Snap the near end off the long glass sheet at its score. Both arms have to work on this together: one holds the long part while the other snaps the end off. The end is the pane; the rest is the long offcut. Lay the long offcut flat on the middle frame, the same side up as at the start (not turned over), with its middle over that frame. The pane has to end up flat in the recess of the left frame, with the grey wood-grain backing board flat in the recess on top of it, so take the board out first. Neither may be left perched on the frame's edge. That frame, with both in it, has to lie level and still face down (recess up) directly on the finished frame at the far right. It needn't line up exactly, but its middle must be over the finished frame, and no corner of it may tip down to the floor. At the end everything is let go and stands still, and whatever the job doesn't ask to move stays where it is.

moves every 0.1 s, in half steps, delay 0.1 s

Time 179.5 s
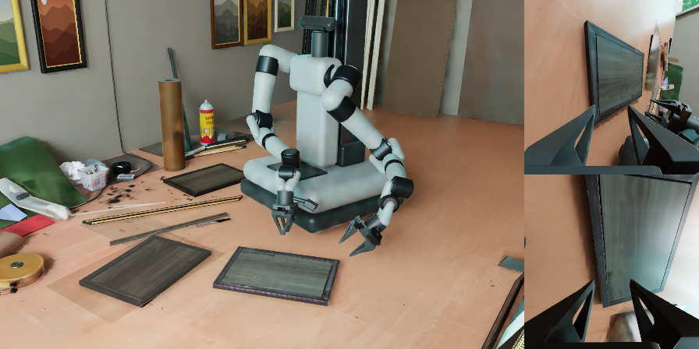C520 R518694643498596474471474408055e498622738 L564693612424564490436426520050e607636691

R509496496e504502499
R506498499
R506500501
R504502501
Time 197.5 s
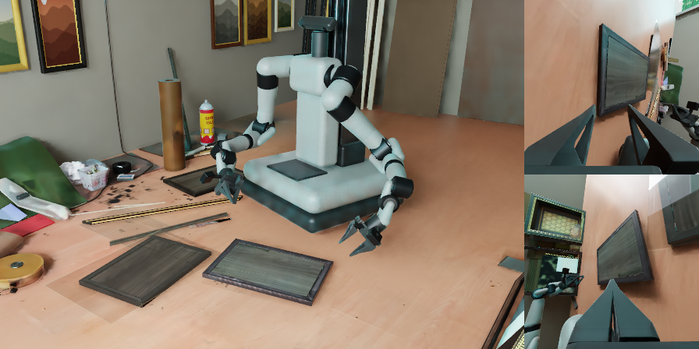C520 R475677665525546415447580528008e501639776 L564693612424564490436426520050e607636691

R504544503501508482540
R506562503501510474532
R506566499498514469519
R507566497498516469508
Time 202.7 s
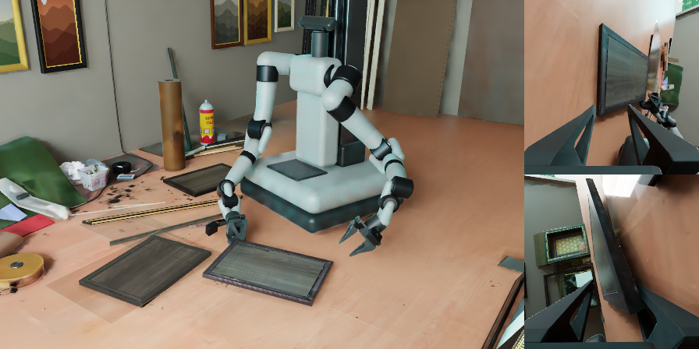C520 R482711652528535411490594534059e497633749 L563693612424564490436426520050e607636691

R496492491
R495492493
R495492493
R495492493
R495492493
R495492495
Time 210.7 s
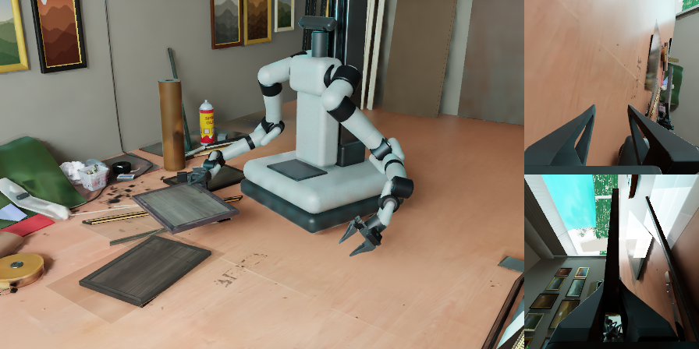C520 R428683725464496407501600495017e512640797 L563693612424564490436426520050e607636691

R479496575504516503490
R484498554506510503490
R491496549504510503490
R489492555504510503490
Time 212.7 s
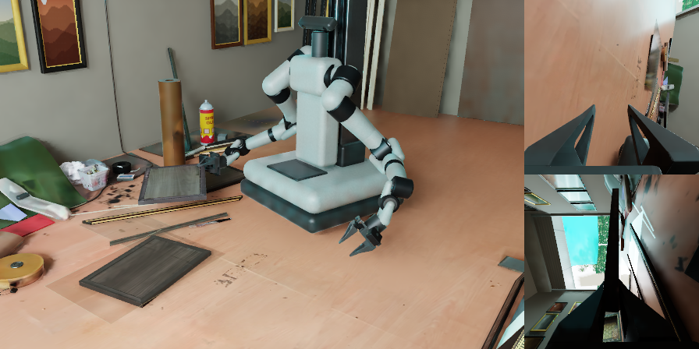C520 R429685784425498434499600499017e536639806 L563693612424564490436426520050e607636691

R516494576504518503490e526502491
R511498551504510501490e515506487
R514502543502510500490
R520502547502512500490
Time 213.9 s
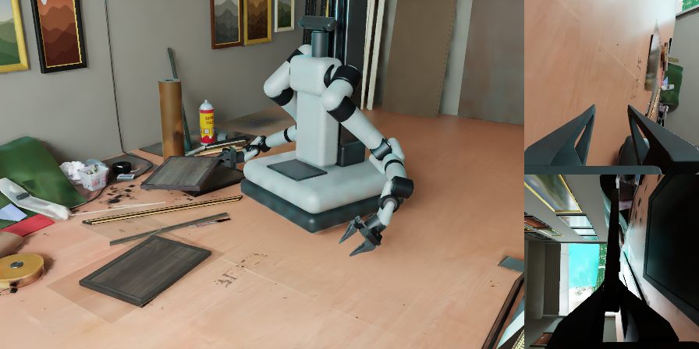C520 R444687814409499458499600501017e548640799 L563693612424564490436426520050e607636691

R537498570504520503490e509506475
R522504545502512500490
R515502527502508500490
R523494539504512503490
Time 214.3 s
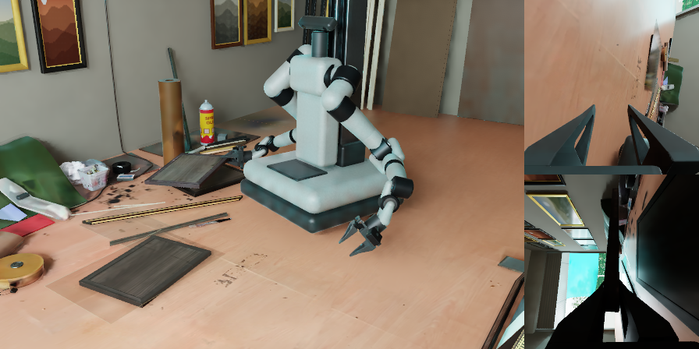C520 R451689824405500469499600501017e550640795 L563693612424564490436426520050e607636691

R539496560504518503490e506502481
R530500546504512501490e496506481
R533508541505512497490
R525500531502512502490
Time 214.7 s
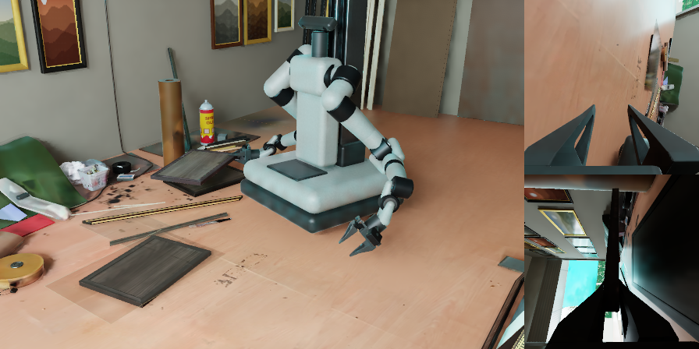C520 R461691834402501481501600503017e552641792 L563693612424564490436426520050e607636691

R527492540501514504490
R540496555504518503490e496502487
R544502549506516501490e495504485
R536504537504514499490
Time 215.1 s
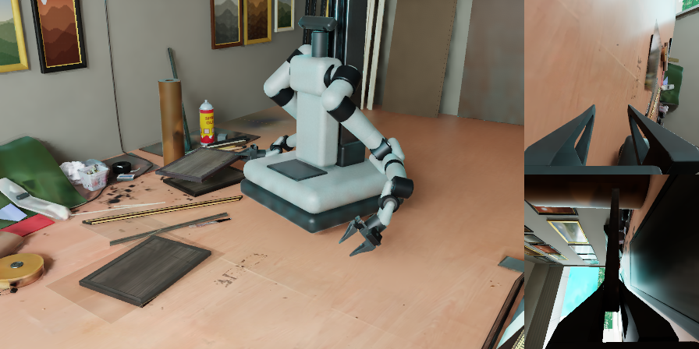C520 R471691843400500493500600504017e553641789 L563693612424564490436426520050e607636691

R504498511
R497490514504502503490
R504490523504504503490e482504497
R510492524504506503490e481504494
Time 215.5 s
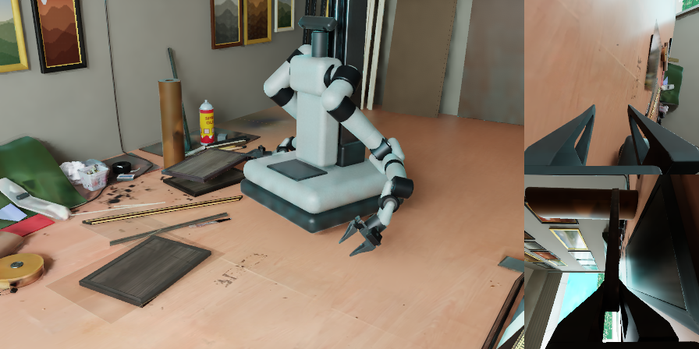C520 R477692846400500499500600503017e554641787 L563693612424564490436426520050e607636691

R505496517502506500490
R491494506
R486492508504500503490
R490490512
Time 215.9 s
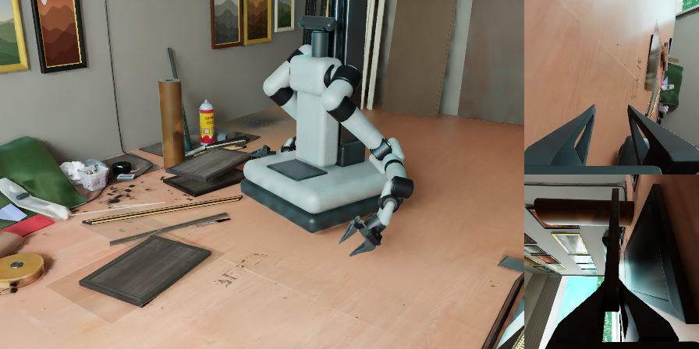C520 R479693847400500502501600502017e553641785 L563693612424564490436426520050e607636691

R491488513504500503490e478504498
R493492513504502501490e474506497
R492492511
R483492503
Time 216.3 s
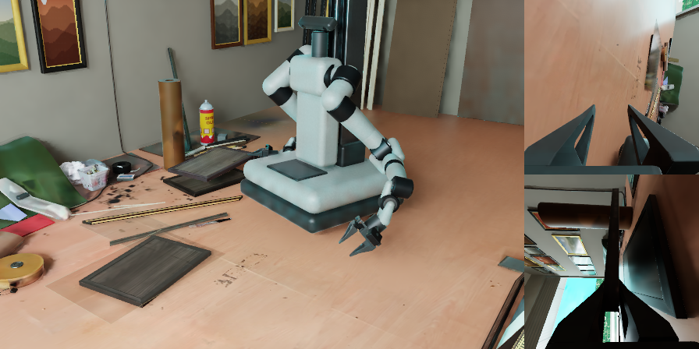C520 R482693849400501504501600504017e552642784 L563693612424564490436426520050e607636691

R481490504
R479490504
R479490504
R479490504
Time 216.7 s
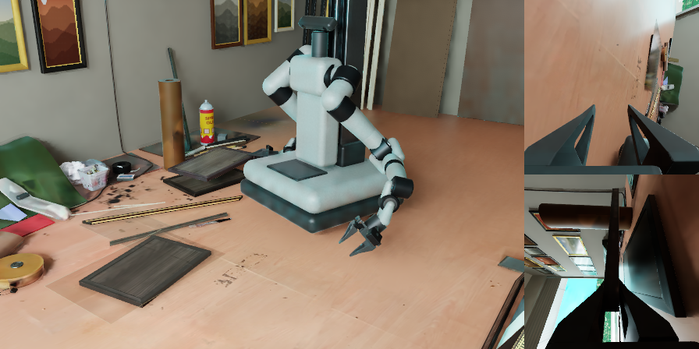C520 R481693849400500504500600504017e551642785 L563693612424564490436426520050e607636691

R483492503
R490496500
hold
hold
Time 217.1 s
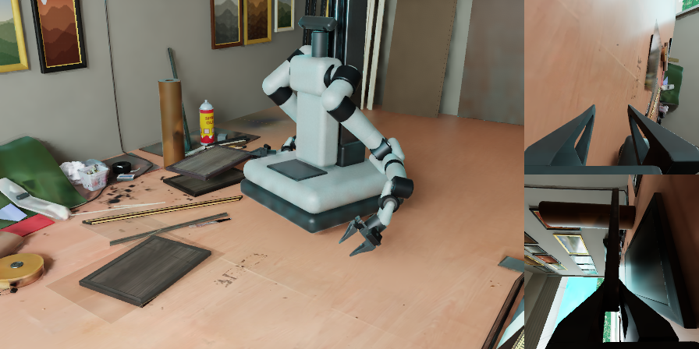C520 R479692849400500503500600504017e550642785 L563693612424564490436426520050e607636691

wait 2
R496506501502502500490
R491514502504502499490
R487522504507500497490
R485522503507498495490
R487518502507500497490
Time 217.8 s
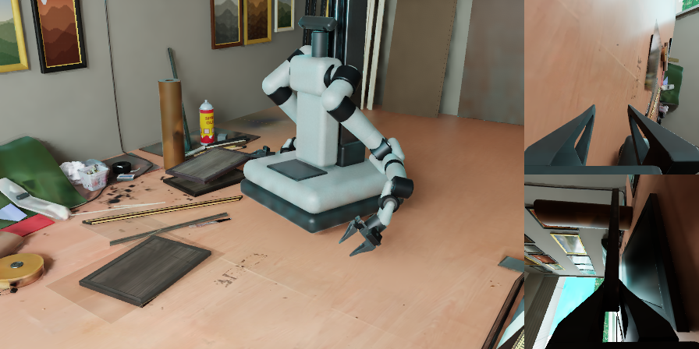C520 R478696849400502503502600507017e549642786 L563693612424564490436426520050e607636691

R489512502506500499490e480504498
R494512501e480504498
R494508501
R495504503504500501490
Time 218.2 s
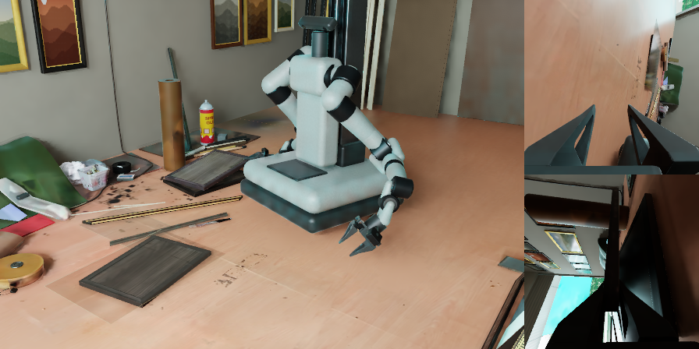C520 R477699849400503503503600509017e546643787 L563693612424564490436426520050e607636691

R496506501
R498510500
R496510497
R496506499502500498490
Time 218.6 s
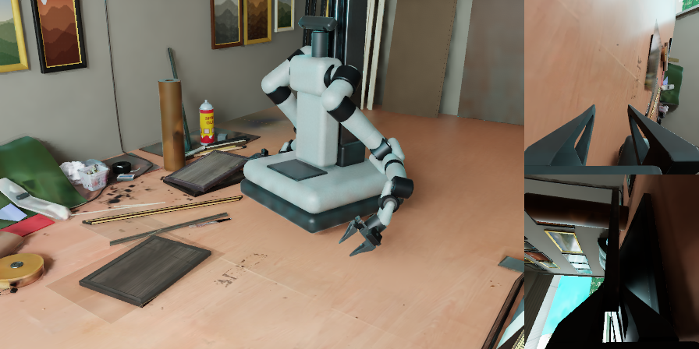C520 R476701849400503503503599510017e546643787 L563693612424564490436426520050e607636691

R496502501
hold
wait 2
R498502502501500496534
R498504500498500491534
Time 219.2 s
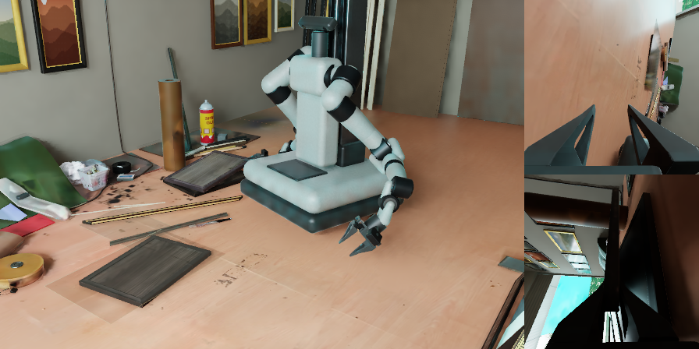C520 R475700850400502503503599511031e545643787 L563693612424564490436426520050e607636691

R498512500493502482529
R505526497489502473509
R507526497489502473500
R507526495488502475500
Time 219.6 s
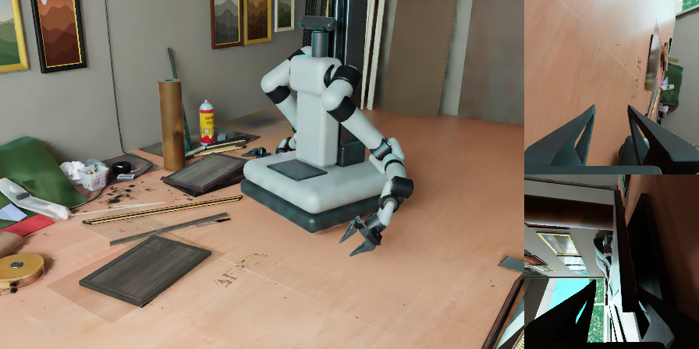C520 R474700850401514503514599505050e543643786 L563693612424564490436426520050e607636691

R507524495488502475500
R507526495489502473500
R509528494493500472500
R514530492495500473500
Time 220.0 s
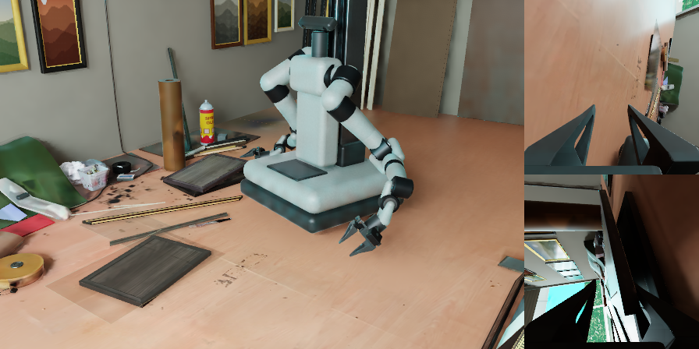C520 R473702850404527503527596499050e540643785 L563693612424564490436426520050e607636691

R520530494495500471500
R524534492497500471500
R530530493499500473500
R538530493498500477500
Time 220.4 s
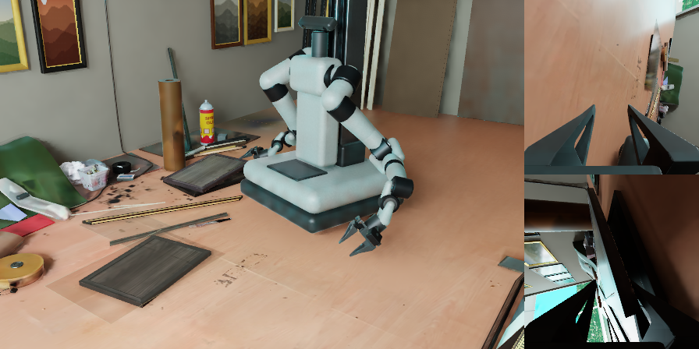C520 R473704850407537503537593499050e538643784 L563693612424564490436426520050e607636691

R542528496498500479500
R546530495498500477500
R547530497498500479500
R544532496497500483500
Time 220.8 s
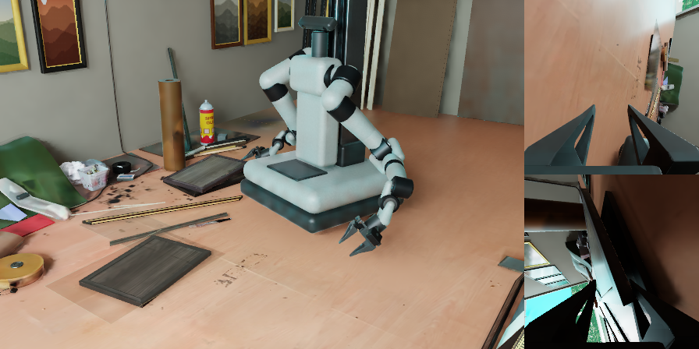C520 R477705849410543503543590498050e538643783 L563693612424564490436426520050e607636691

R545534496499500484500
R546534495497500483500
R552534496497500483500
R558534497499500484500
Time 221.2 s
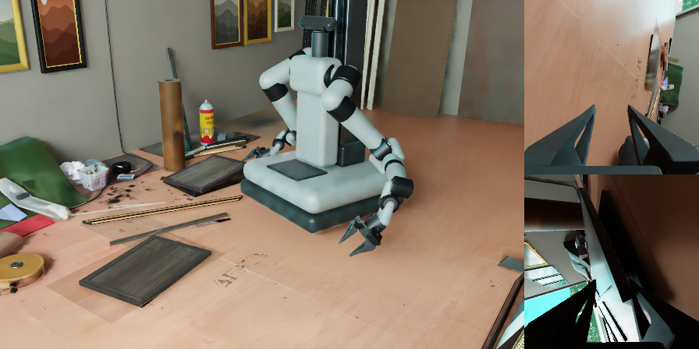C520 R478706849410545502544590498050e540643782 L563693612424564490436426520050e607636691

R564532496499500485500
R566526496498500487500
R564506498498500487500
R564488498498500487500
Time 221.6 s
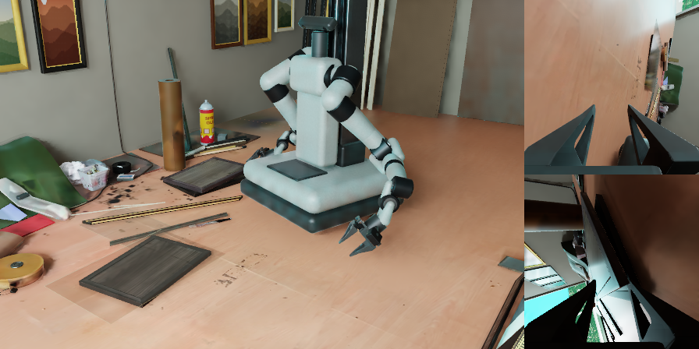C520 R484706849411546502546589498050e542643782 L563693612424564490436426520050e607636691

R553458498500502490500
R549442499501502486500e516496479
R540456493496502487500e509498483
R531478488494498487500
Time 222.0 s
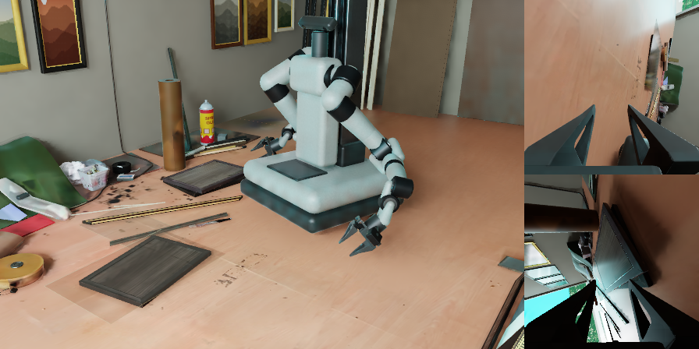C520 R488690850410544503544590500050e544642779 L563693612424564490436426520050e607636691

R528504491496500487500
R520518492498500487500
R518526491496500487500
R520528492496500487500
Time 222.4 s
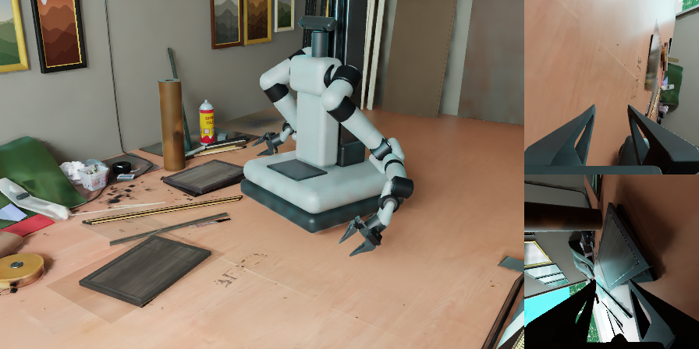C520 R489687851411546503546589500050e543642779 L563693612424564490436426520050e607636691

R520528492496500489500
R524528492496502489500
R520522494498502489500
R515516497497500493500
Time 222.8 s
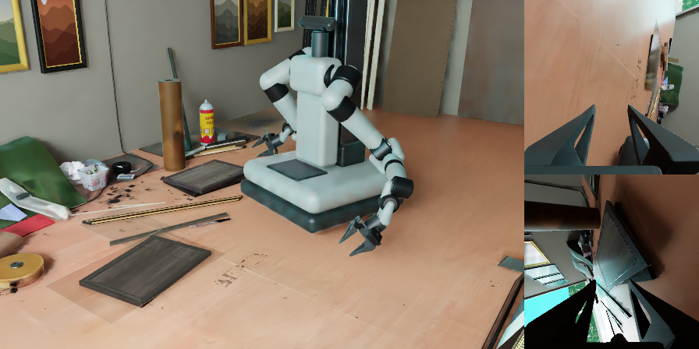C520 R490690850413548503548588499050e543642778 L563693612424564490436426520050e607636691

R508506500
R504502499
hold
hold
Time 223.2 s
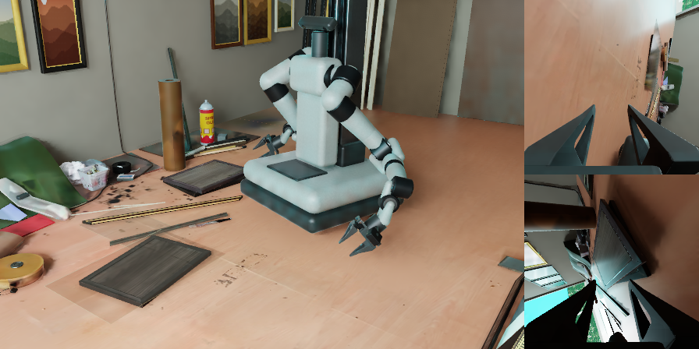C520 R491691849413549502549587497050e543643778 L563693612424564490436426520050e607636691

hold
hold
hold
hold
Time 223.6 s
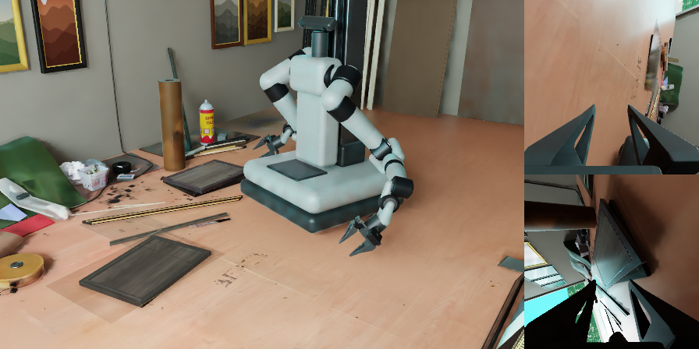C520 R491691849413549502549587498050e543643778 L563693612424564490436426520050e607636691

hold
hold
hold
hold
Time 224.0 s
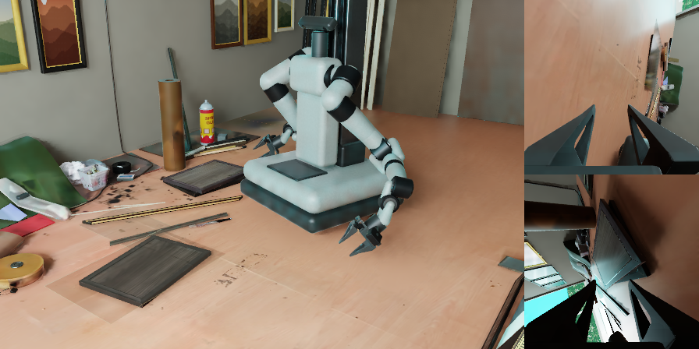C520 R491691849413549502549587498050e544642778 L563693612424564490436426520050e607636691

hold
hold
hold
hold
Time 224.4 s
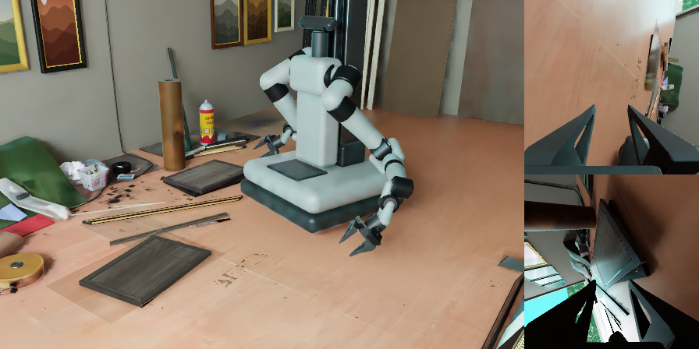C520 R491691849413549502549587498050e544642778 L563693612424564490436426520050e607636691

done
